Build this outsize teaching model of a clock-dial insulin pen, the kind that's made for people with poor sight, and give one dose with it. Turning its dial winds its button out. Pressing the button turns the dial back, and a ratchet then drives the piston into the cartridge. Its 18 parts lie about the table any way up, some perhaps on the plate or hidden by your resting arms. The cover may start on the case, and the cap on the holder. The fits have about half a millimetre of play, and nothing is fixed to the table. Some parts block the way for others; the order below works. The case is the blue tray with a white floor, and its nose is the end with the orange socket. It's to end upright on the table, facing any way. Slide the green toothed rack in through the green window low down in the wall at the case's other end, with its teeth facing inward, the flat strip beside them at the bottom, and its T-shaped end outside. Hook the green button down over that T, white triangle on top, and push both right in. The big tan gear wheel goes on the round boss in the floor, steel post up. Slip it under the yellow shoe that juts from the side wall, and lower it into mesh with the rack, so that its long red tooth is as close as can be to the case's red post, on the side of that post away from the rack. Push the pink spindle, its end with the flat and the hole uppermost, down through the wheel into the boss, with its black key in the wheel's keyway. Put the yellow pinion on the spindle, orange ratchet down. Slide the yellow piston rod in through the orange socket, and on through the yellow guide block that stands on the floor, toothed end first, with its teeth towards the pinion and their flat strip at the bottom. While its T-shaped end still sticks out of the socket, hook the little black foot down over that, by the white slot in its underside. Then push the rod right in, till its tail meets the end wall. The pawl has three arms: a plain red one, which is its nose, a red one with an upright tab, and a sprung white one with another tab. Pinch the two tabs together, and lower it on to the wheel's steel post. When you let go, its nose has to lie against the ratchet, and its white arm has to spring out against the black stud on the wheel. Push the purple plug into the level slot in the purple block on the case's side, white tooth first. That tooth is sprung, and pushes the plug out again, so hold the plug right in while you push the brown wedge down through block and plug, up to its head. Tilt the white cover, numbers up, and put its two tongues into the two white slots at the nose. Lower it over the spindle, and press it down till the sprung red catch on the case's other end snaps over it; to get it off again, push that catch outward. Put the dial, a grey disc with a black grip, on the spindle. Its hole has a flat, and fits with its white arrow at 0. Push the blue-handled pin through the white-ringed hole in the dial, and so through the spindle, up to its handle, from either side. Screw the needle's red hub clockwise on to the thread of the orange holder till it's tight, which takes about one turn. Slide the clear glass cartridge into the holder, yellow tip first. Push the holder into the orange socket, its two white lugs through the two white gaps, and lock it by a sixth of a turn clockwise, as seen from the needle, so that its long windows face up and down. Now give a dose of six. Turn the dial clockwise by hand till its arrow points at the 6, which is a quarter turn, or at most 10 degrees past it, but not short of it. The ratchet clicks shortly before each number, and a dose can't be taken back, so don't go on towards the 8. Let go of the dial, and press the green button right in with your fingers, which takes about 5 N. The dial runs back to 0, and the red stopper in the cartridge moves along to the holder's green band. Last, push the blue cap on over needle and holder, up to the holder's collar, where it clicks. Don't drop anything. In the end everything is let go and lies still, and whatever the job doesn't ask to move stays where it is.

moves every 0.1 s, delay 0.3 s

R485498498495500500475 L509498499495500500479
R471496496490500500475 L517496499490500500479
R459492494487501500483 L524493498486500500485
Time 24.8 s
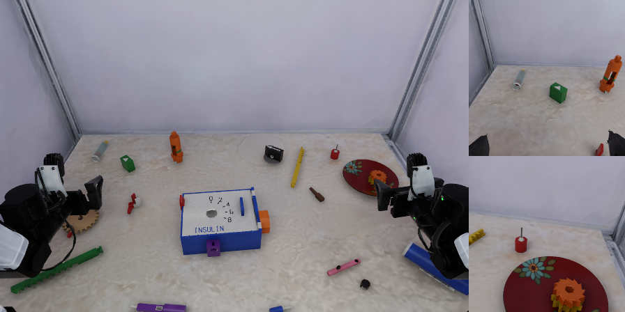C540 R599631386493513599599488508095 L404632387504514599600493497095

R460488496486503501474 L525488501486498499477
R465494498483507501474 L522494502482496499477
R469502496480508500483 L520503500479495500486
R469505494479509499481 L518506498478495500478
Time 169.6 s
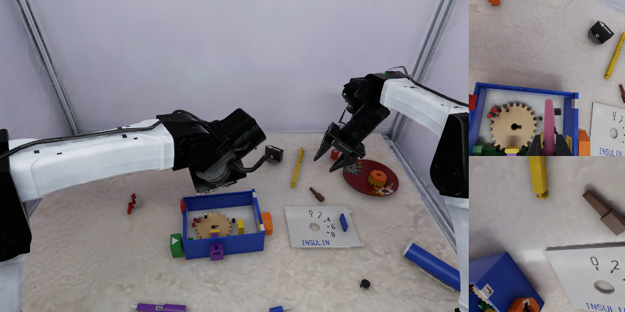C540 R559633400452588500582545463046 L492617374506577564595475521010

R542515505502499486500 L498512494485508506500
R544517505502499486508 L497513493485508506500
R545518505503499485508 L497514492484508506500
R551519507504498483506 L496517491482509506500
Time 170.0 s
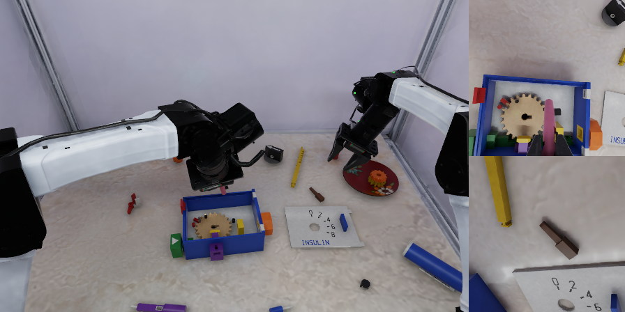C540 R570635403463593504587536467046 L490620373504585553597483520010

R542515505503499486500 L497515493484508505500
R544511507505499486505 L496518492484508505500
R545511508505498485500 L497520491484508505500
R548512508506498484500 L497522490483509505500
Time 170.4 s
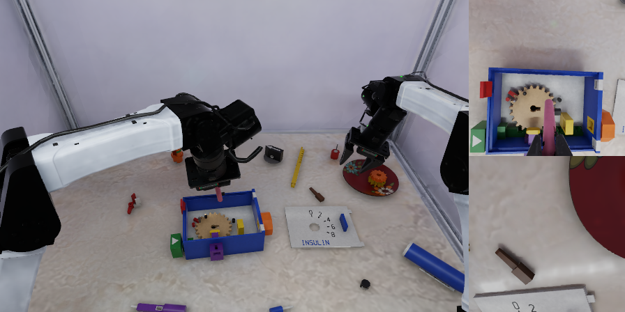C540 R581640406475597507591526469054 L488623372502591542598490518010

R544506508506499486500 L498519492485508504500
R540505507505499487500 L500517493488506503500
R535501506505499488500 L501513494492505501500
R531500506505499489500 L503512495494504500500
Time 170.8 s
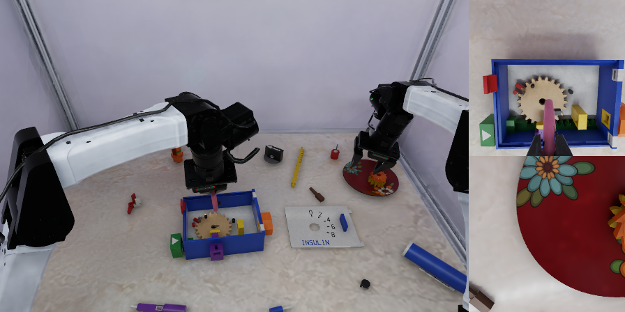C540 R591645408486598512594517472058 L486627371499595531599497514010

R529500503504500490500 L503512496495504500500
R527498502504500492500 L503513497495504501500
R524496502503501493500 L502514497495504501500
R522495501503501493500 L503514498495503500500
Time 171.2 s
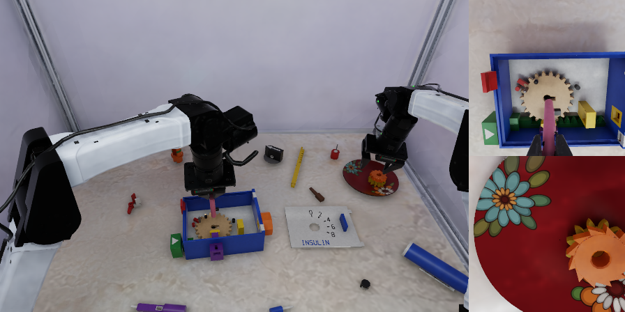C540 R599647411495599516596509474058 L486630370498597526599499513010

R521493501503501494500 L503515498495503500500
R520495501503501494500 L502516498495503500500
R520495500503501494500 L502516498495503501500
R518494499502501495500 L502514499496503500500
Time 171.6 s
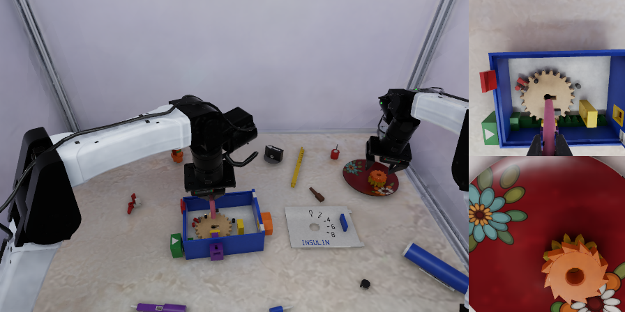C540 R603649412500598518597505475058 L486631370498597525599499512010

R514493498502501496500 L503512499496503500500
R512491498501501497500 L503511499496503500500
R511491497501502497500 L503510499496503500500
R511491497501502497500 L503510499496503500500
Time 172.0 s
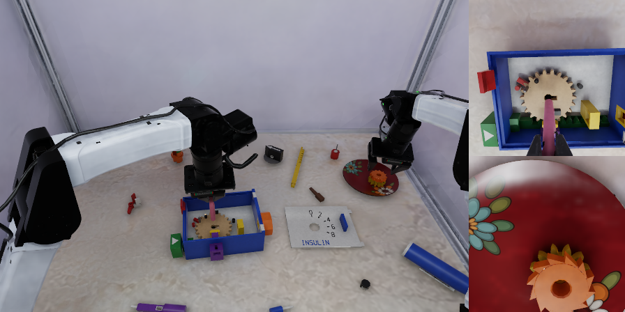C540 R606650413502598519597502475058 L485632370497597524599500512010

R511491497501502497500 L503509499497502500500
R509491497 L502506499
R506492497 L502502499
R503494497
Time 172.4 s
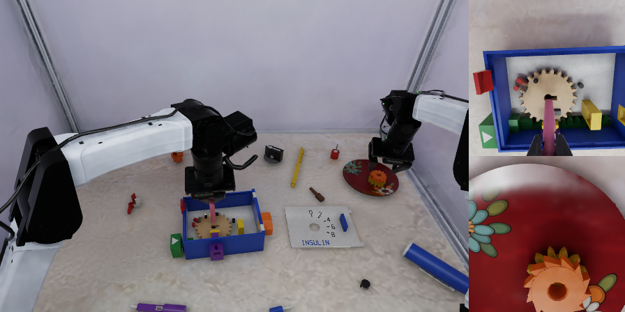C540 R606650413504598519597501475058 L486634369497597523599500510010

R500498498
R499501498
R499503498
R499503498
